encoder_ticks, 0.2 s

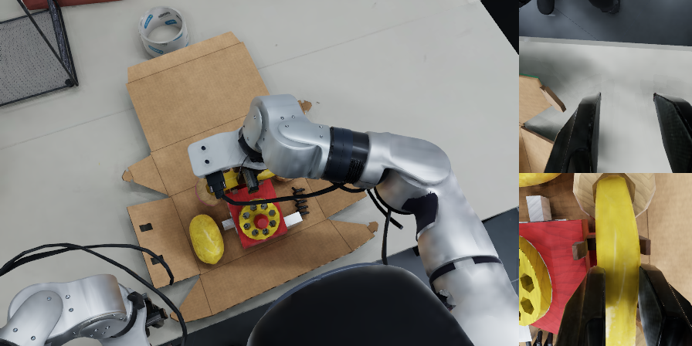R joints -85 -29 59 13 10 65 67, 319 -12 63, 5 28 -96, 100 -9 2, 15. L joints -89 90 -97 -20 18 -47 -54, 162 189 38, -13 -6 -99, -5 100 -6, 31. Camera 94 45 674, 34 -13 -93, -36 -93 0
1083,1721,2717,2191,2158,2782,2816,15,1033,3073,948,1824,2258,1509,1432,31

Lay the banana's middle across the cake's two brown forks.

1085,1722,2716,2191,2158,2781,2815,28,1033,3073,948,1824,2258,1509,1432,32
